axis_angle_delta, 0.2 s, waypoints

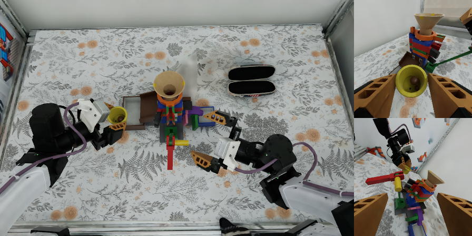R 259 -61 182, 40 92 -2, 77 -33 55, 92. L 329 167 152, 59 -73 -36, -78 -62 -1, 54. Camera 5 -2 845, 42 0 -91, -1 -100 -1

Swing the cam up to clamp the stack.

right position: -1.4 0.5 -1.2; rotation: -0.32 -0.94 0.09 10.6; gripper: 9.3
left position: 0.1 0.0 0.3; rotation: -0.06 -0.99 0.16 0.5; gripper: 4.3
